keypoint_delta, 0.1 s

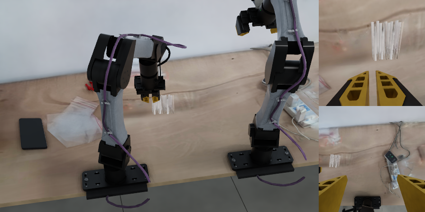R 314 665 1137, -8 88 47, 99 0 16, 93. L -30 899 1074, 3 99 16, 100 -4 1, 8. Camera 972, 0 65 76, 100 0 0

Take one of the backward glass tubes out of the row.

L504511503499501495508502496
